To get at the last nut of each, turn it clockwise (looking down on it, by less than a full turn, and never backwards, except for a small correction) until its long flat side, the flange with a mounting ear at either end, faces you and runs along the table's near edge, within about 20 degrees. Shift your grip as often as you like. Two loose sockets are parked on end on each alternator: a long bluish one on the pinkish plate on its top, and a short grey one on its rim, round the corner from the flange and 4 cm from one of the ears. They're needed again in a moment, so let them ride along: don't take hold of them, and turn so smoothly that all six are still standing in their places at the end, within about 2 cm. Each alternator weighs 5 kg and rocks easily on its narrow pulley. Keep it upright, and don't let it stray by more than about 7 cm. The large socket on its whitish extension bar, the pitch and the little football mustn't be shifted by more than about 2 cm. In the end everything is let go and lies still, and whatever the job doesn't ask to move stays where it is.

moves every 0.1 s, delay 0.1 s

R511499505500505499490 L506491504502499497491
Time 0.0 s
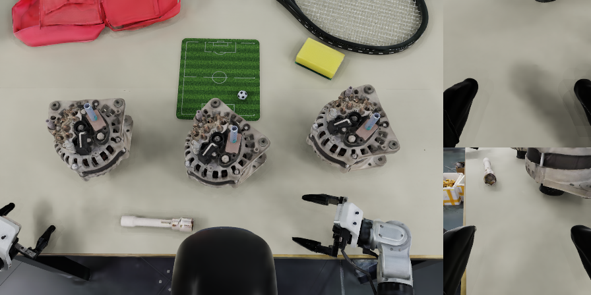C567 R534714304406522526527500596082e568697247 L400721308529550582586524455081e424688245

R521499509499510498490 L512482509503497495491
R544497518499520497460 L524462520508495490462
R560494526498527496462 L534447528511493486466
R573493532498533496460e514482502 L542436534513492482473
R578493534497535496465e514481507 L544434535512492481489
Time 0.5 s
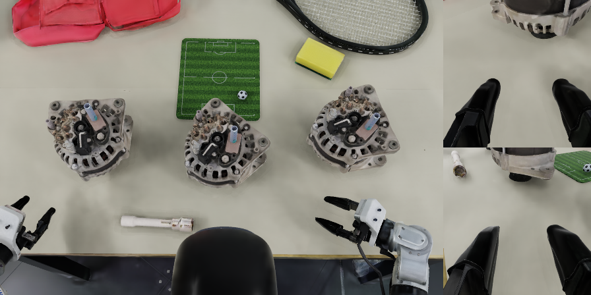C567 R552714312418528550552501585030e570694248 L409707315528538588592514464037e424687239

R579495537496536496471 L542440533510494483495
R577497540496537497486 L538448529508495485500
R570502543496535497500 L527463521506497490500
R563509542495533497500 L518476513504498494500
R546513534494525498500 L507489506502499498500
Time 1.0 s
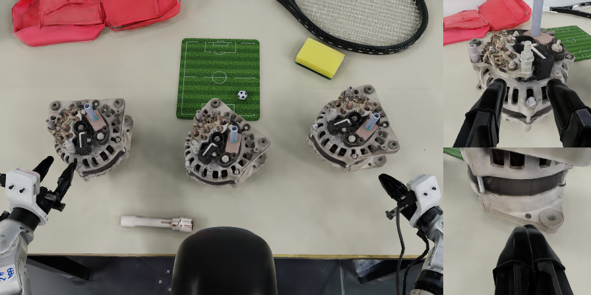C567 R582713331455534583588500548000e573689256 L424688326528523593596499472032e423686240

R533516525494519498500 L503493503
R518512512496510498500 L500496501
R509506505498505498500 L500496501
R502502500 L500496501
R500499502 L500496501
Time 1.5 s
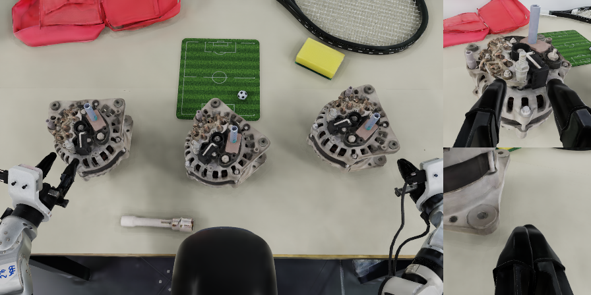C567 R590717337470539587595501532000e572688264 L425687327528522593596499472032e423686241

R500498501 L500497501
R500498501 L500497500
R500498501 L500498500
R500498501
R500498501
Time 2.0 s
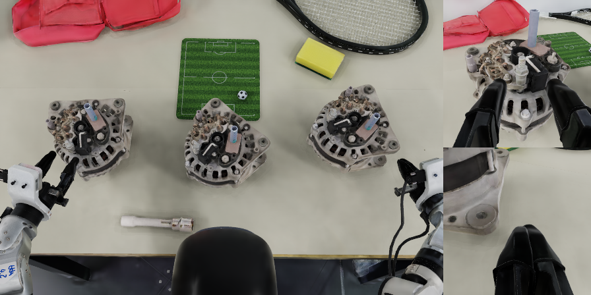C567 R590717337470539587595501532000e572688264 L425686327528522594596499472032e423686241

hold
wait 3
R499500505 L500499504
R498501509 L500498508
R496505515 L500499516
R493510517 L500504520
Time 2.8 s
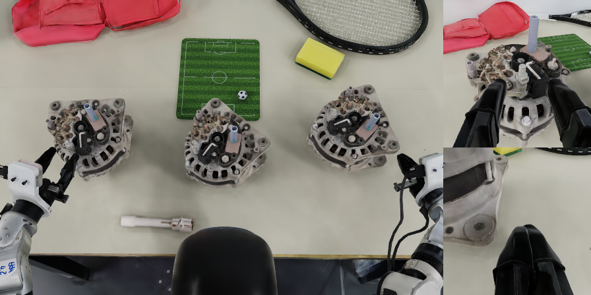C567 R589716340470538588595500532000e572687267 L425685329528521594596500471032e423686243

R488514515 L498507521
R487515510 L496510518
R486511502 L490508513
R484506497 L486506508498501501500
R480500490 L483504505498503501500
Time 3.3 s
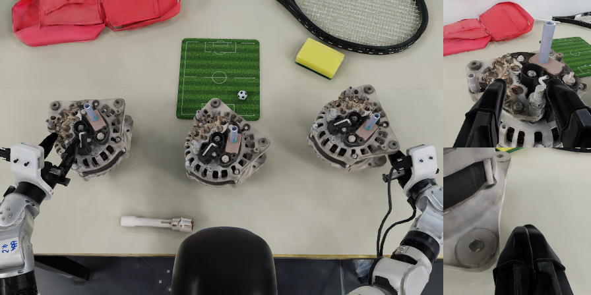C567 R586721344471540587595499532000e569688271 L424686337529521593596499471032e422685250

R477496487502498503500 L479502504499503501500
R468495483502496504500 L474503506499501501500
R462495481502495504500 L470503507498501502500
R457495480502496504500 L472504509497502503500
R453494481503496504500 L474505509497503503500
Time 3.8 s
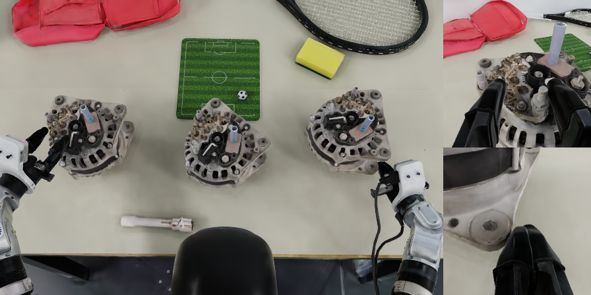C567 R579722336474542587595498530000e571693256 L418686339539522590592497461033e421681256

R451492485503496504500 L478506509497502502500
R448491489503495504500 L481507507497501502500
R448490496503496503500 L488505504498500503500
R447490501504496503500 L493506500497499503500
R450491507504497503500 L496502494498498503500
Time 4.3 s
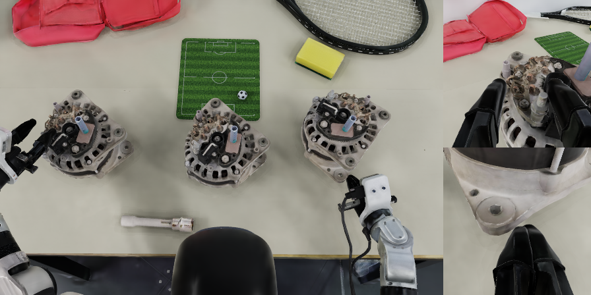C567 R561723329472544585595499532000e568696246 L413685342544523587589498455033e421677265

R454490511505497503500 L498499488498497502500
R461490516504498502500 L498491481498493501500
R465489517505498501500 L500480479501491500500
R474489517505499501500 L505476481502481500500
R479489515505499501500 L509475485503473500500
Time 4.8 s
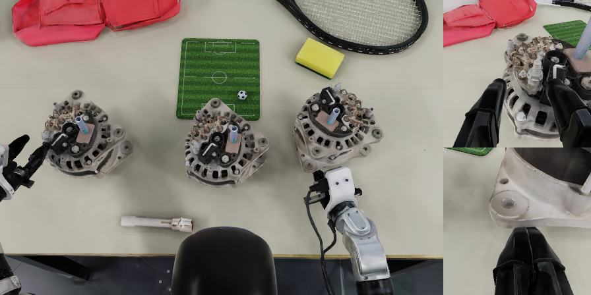C567 R545723333469544584594501534000e564700249 L410686335532530590594498467032e419678255

R486488509505499502500 L514480489501465500500
R491488505505499502500 L514483492501461500500
R496487494505500502500 L514495494498459500500
R497487485505499502500 L514502496496460501500
R500485482504500502500 L512511500494461500500
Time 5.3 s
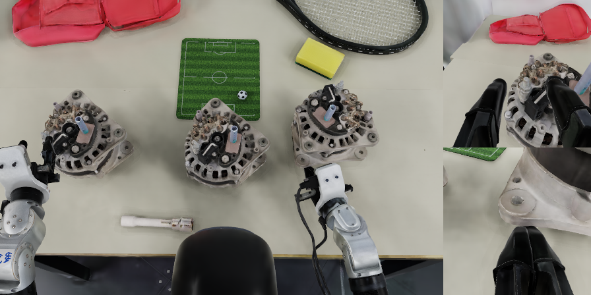C567 R541722333468542585593500536000e563701251 L414678332478526594597499523032e422686251

R503487482 L512518502494464499500
R502489489 L509519503495472499500
R502495495 L507515502496479499500
R501498499 L503510501497489500500
L501506501498495500500
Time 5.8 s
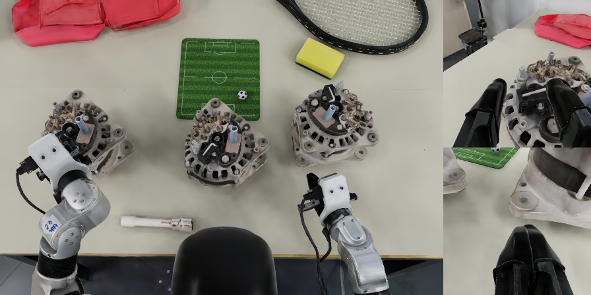C567 R541718328467540586593500536000e564700245 L418682333441531575579500562032e428692265

L500503501
L501502501
L501501501
L501500502
hold
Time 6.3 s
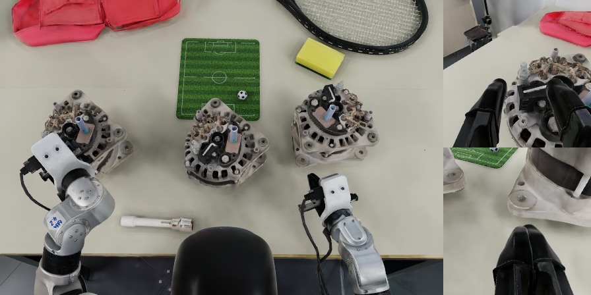C567 R542718328467540586593500536000e564700245 L418683333439532573577501564032e429692267

hold
hold
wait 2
L498502503
L496504505
L491507510500502500495
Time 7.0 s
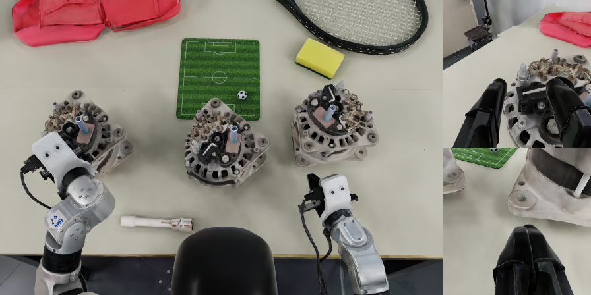C567 R542718328467539586593501536000e564700244 L417683333439532572577501564032e429692267

L487509514500503500495
L485510515500503501494
L486510514
L490507509499501501486
L493504505499501501488
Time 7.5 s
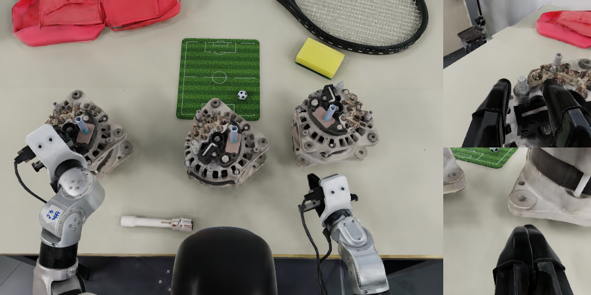C567 R542718328467539586593501536000e564700244 L413687339442532575579501561022e428691266

L496500503500504501480
L498499503501506500486
L499499506501514500490
L499499508500521500490
L499499510500528500490
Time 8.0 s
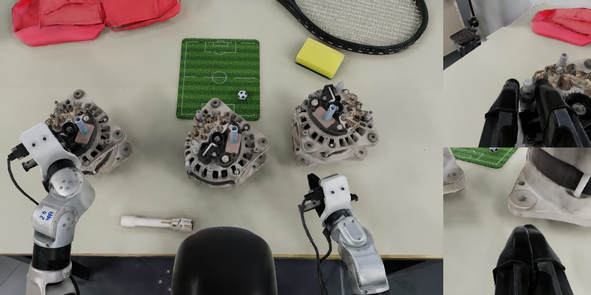C567 R542718328467539586593501536000e564700244 L411688342452532582586501550011e426688264

L500499512500532500490
L499498513500533499490
L501500513500533499490
L502501512500531499490
L502501511500530500490
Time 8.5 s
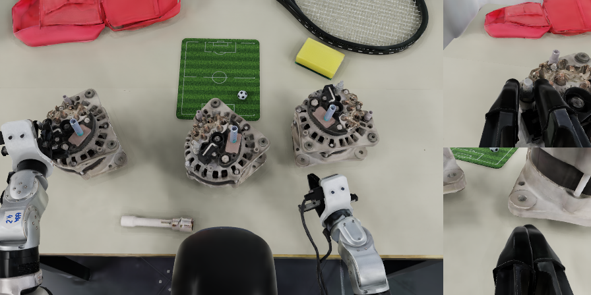C567 R542718328467539586593501536000e564700244 L410688346490532594599500511010e421680260

L503499510500525499490
L503499508500522500490
L502500504500515500490
L502501502500510499490
L502499499501505499521
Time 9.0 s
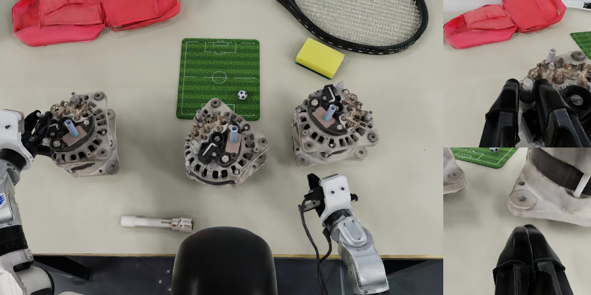C567 R542718328467539586593501536000e564700244 L411688351520532592598500478010e421675266

L502499498500503499521
L500494491500501499517
L497489485
L499482472502501499500
L502475464504502499500
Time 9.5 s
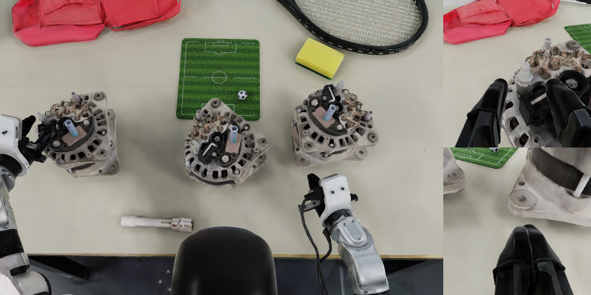C567 R542718328467539586593501536000e564700244 L410689345522536591597499476031e420675261

L523475460505505498500
L542471463507509498500
L565469472510513498500
L573480476508513498500
L583486485508515499500
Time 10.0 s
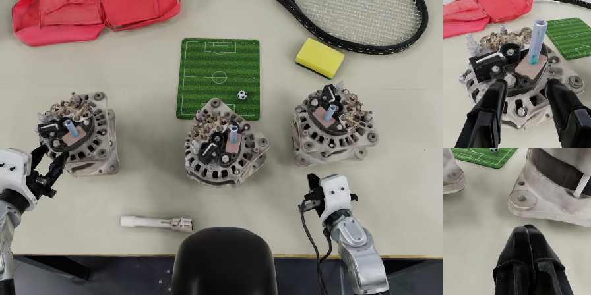C567 R542718328467539586593501536000e564700244 L427684329534531589594498465031e419676245

L584494489506515499500
L584500495504515499500
L585505498502515498500
L581507501501515498500
L576507502500514497500
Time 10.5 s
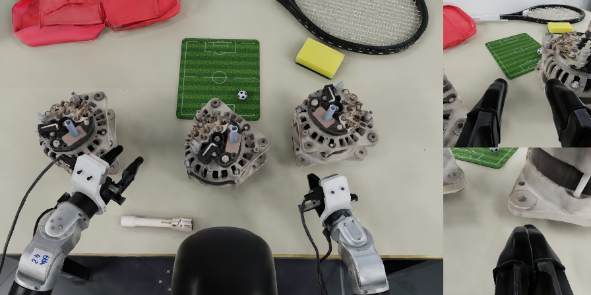C567 R542718328467539586593501536000e564700244 L460682327551523583585502447031e420680247

L560512500498511498500
L547512500497508498500
L525512499496504499500
L510509498497501500500
L500507498
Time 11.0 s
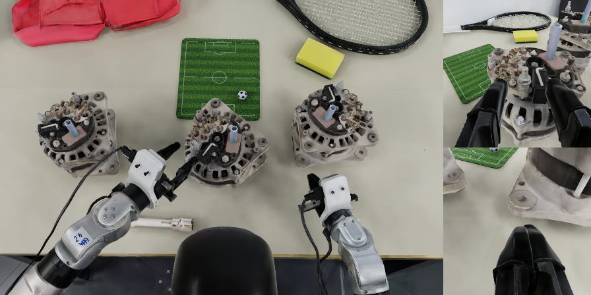C567 R542718328467539586593501536000e564700244 L482684328563521575577500436031e422683261

L500502499
hold
hold
hold
hold
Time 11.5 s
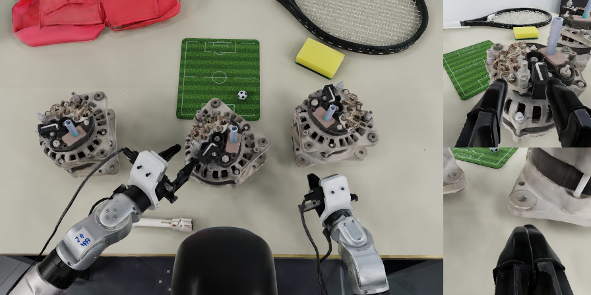C567 R542718328467539586593501536000e564700244 L482685328562522575577499436031e423684261

L502501503
L504502507
L507504514
L508507520
L506508521
L502510520
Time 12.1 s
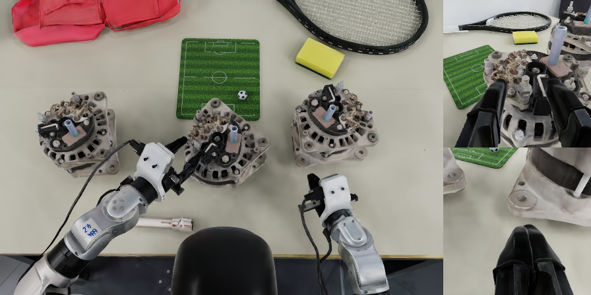C567 R542718328467539586593501536000e564700244 L485684332563520575577499436031e425685266

L495508517498502502500
L492504515498504502500
L489502515499507502500
L486501518499508503500
L483500524499508504500
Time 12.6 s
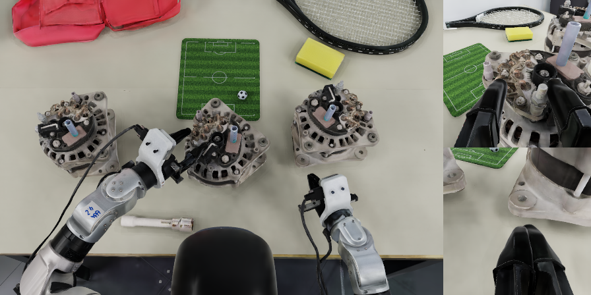C567 R542718328467539586593501536000e564700244 L486687337573523565567497426032e427684272

L482500527499509504500
L484501526499509504500
R499500500 L486502524499509504500
R496499499 L490501520500506503500
R492499497 L491501516500503503500
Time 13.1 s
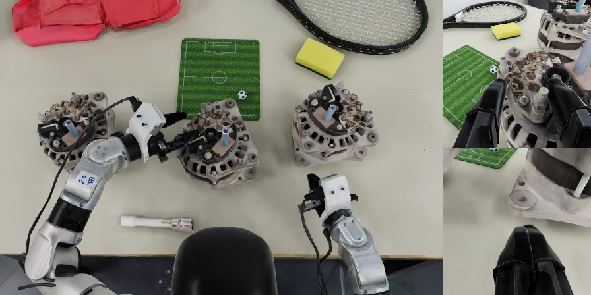C567 R542717328467539586593501535000e564700244 L483687345582527551554497416032e429680278

R480498494500499500500 L494499508
R468498492499498500500 L495497501
R457496493499497500500 L489490493501497502500
R452496496499496499500 L482483487501496501500
R456497498499496499500 L475484481501490500500
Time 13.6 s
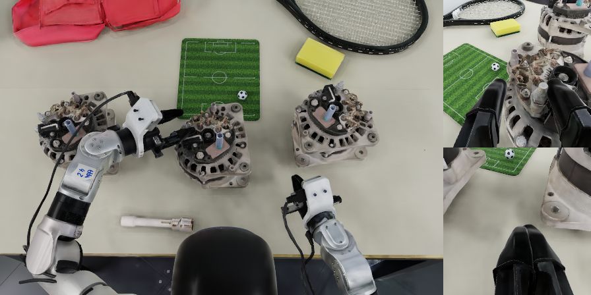C567 R531715327466538586593501536000e561703246 L480687345582530550552498415032e429679278

R463499499499497498500 L471487479501483500500
R477501499 L471501478501472500481
R489502499 L474514480501464500481
R496503498 L476518485503458500476
R497501499 L475520491504455502485
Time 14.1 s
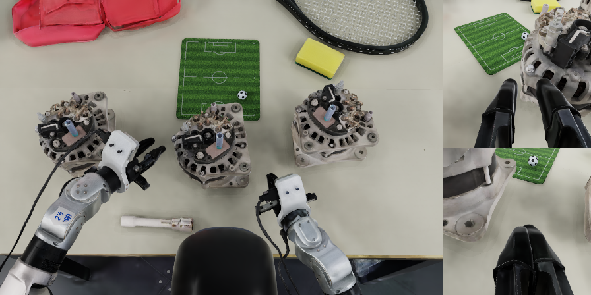C567 R520714327464539585592500538000e557706251 L465694336554536576582497443009e421680261

R497501499 L474526494502454502500
R497501499 L472534495499454502500
R498501500 L473538495498457502500
L475539495497460503500
L482529497498471503500
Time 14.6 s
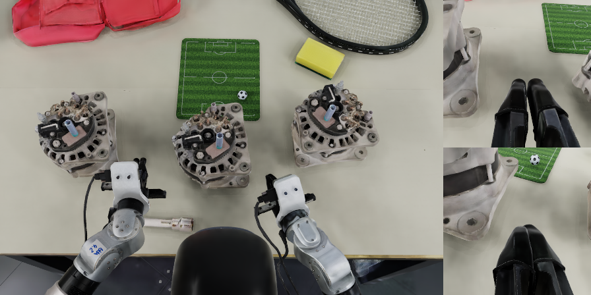C567 R519714326464539585592500539000e557706251 L453710333488538592599498514000e429695255

L487519498498481503500
L493509499499491503500
Re504498501 L498503500500497501500
Re504498501
L502499501
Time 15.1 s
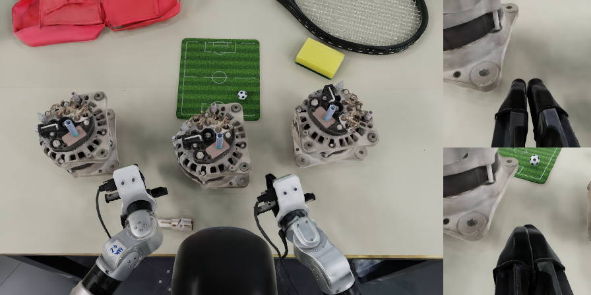C567 R520714327465539585592499539000e557706251 L449715333472539587595501531000e435701256

L502499500
L502499500
L502499500
L502499500
hold
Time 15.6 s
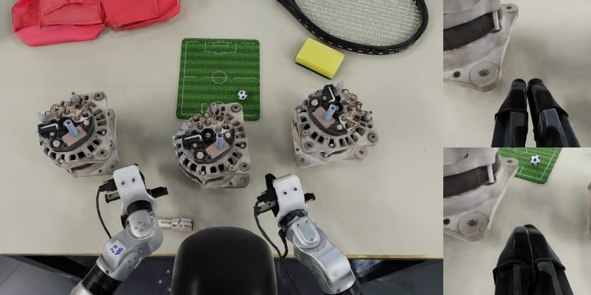C567 R519714327464539585592500539000e557705251 L449715333472539588595501531000e435701256

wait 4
R497503501 L498502504
R493505503 L496504508
R489509508 L491509515
R486512512 L487513520
R485513513 L484513517
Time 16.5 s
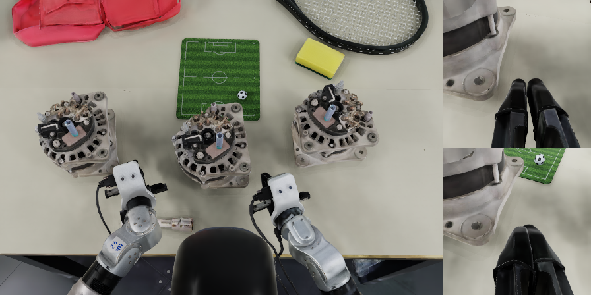C567 R516716328463539585592500540000e556706253 L448716336473538588596501529000e435701257

R485511512 L483511513
R486507505499500500500 L483506502500502500500
R485504499500499500500 L483502494500504500500
R483502490500497500500 L482501484500509500500
R479501485500494500500 L477501477500511500500
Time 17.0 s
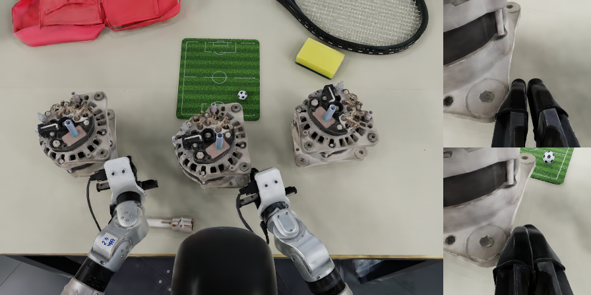C567 R512720332465539585592499538000e552708256 L444719339480539590598500522000e432699255

R470500478499491501500 L468500473500512501500
R461500473499487502500 L462497473501513501500
R453500472499485503500 L457494478502511500500
R447499472499484504500 L452493483502508500500
R442497477499483504500 L446492492503501501500
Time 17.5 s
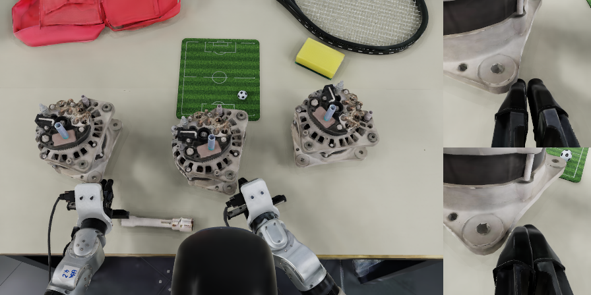C567 R502722324459541581588496546000e549708256 L433721326505540591600498496000e424687241

R442493485500484504500 L442493496502496501500
R447491496502487503500 L443494502502491501500
R451491502502488503500 L443493506502488502500
R456490508503489503500 L451492512503487502500
R461489512503491504500 L457492514503489501500
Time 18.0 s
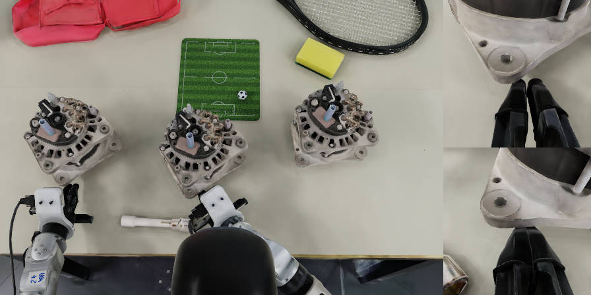C567 R483724320444544570578498563000e542710262 L416722325500541591600499500000e423685241

R467487515504493504500 L464491515503490501500
R473486516504494505500 L470491515503492501500
R482484514505497504500 L478490511503494501500
R487483511505499505500 L483489508503495501500
R493481503506500504500 L489488500503496501500
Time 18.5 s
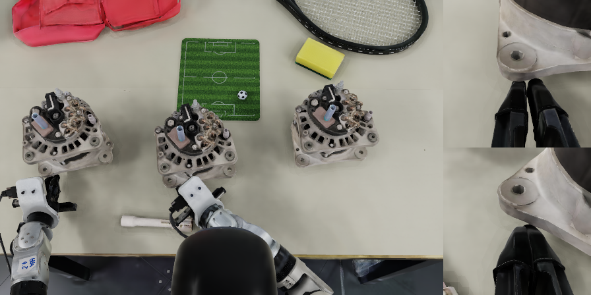C567 R472725323437546562570501571000e537708269 L406723330492542590599499510000e423686246

R495480496506500504500 L491487494504497501500
R502472487506501504519 L494481483504498501514
R507467481505500504519 L497478476503498501514
R516464476503500502540 L500470470503498500540
R520465474501500502540 L501464470504498500540
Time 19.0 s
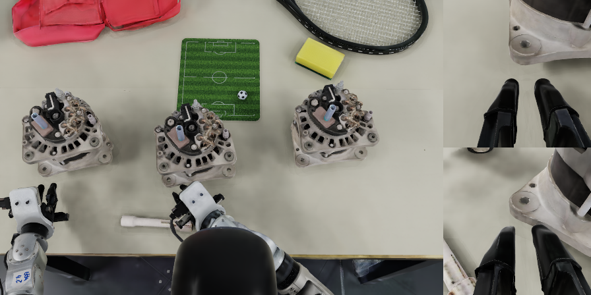C567 R474717319436540565571499570023e538709266 L405719322489542590599500512018e422682240

R520474475500499501528 L501463473504499500531
R518478479501499501510 L500462479505499500513
R511488487 L498473489504499500500
R504494493 L496485495502498500500
R500499498 L495494499
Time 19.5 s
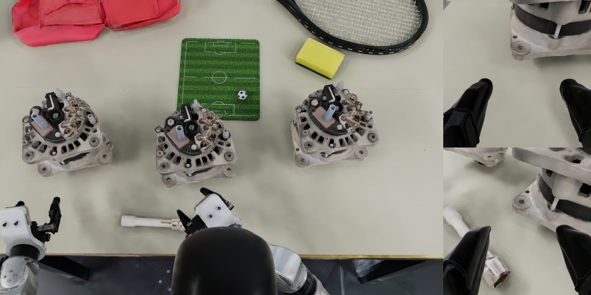C567 R481708311435538566571499571057e540710263 L407708313489539592599500511056e423673228

L494498498
R499500498 L493499497
R499500498 L493500497
R499499498 L494500498
L496500498
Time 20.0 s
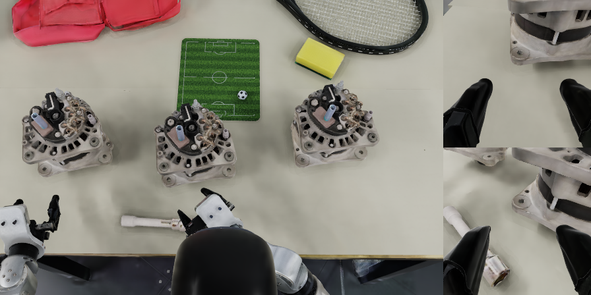C567 R481707311435539566571499571057e540710263 L406707313489538592599500512056e423673228

L497500499
hold
hold
hold
hold
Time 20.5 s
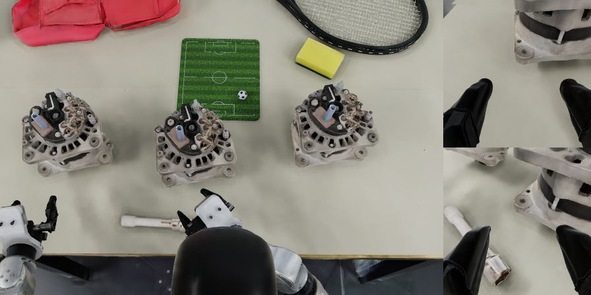C567 R481707311435539565571499571057e540710262 L405707312488538592599500513056e423673228

hold
hold
hold
hold
hold
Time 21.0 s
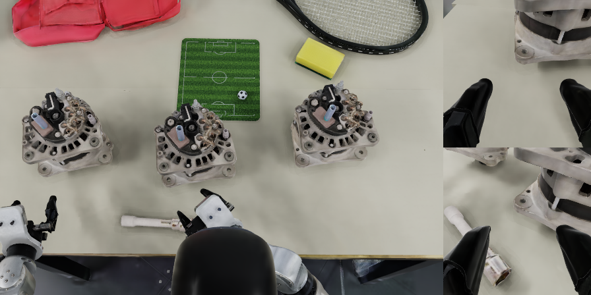C567 R481707310435539565571499571057e540710262 L405707312488538592599500513056e423673228

hold
hold
hold
hold
hold
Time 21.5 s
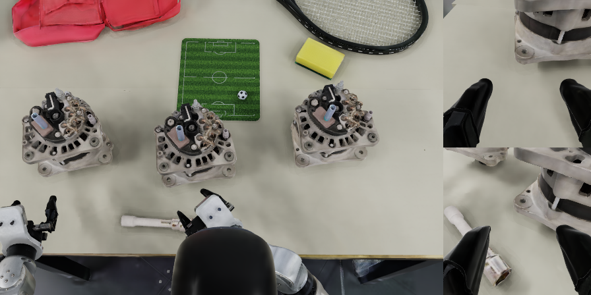C567 R481707310435539565571499571057e540710262 L405707312488538591599500513056e423673228

done
